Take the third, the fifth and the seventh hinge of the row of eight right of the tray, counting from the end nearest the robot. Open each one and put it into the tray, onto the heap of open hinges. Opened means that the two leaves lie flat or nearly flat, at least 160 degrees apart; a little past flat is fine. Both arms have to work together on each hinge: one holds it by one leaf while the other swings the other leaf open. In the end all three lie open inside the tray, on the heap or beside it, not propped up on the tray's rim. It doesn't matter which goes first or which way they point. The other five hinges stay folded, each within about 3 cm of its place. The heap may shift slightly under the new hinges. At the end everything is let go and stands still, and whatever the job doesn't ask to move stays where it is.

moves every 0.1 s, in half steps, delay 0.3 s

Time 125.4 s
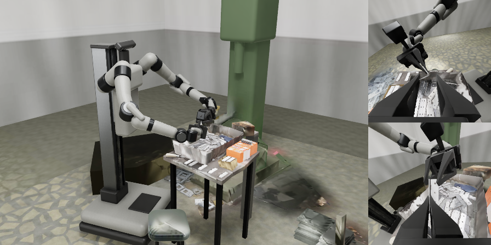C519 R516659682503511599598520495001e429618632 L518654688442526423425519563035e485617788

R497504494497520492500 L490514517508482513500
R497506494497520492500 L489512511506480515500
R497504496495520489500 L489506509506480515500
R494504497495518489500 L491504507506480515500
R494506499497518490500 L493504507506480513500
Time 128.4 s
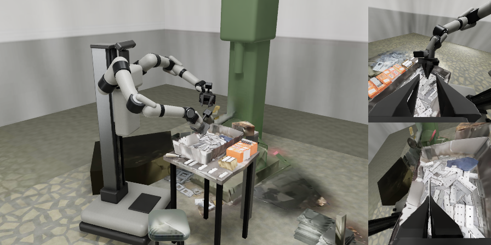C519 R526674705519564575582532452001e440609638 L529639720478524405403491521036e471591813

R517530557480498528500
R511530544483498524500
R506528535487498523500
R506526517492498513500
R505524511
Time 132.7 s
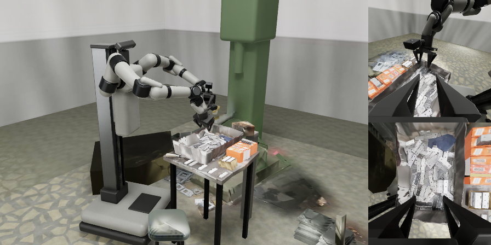C519 R528664688516590540575515436059e446591641 L529639720478524405403491521036e471591813

hold
hold
hold
hold
hold
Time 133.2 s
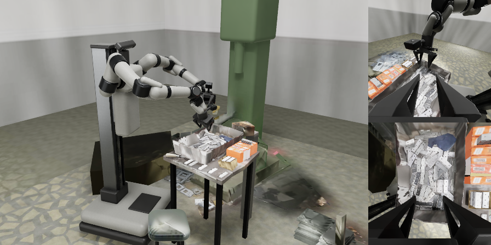C519 R528664688516590539575515436059e446591641 L529639720478524405403491521036e471591813

hold
hold
hold
hold
hold
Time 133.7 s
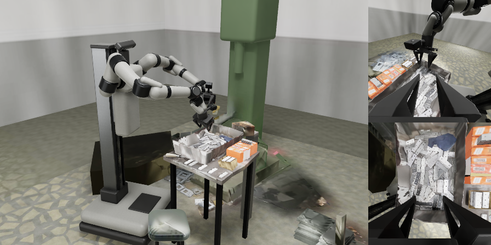C519 R528664688516590539575515436059e446591641 L529639720478524405403491521036e471591813

hold
hold
hold
hold
hold
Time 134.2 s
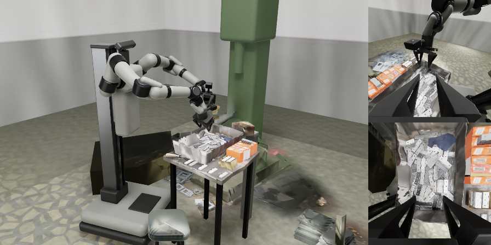C519 R528664688516590539575515436059e446591641 L529639720478524405403491521036e471591813

done
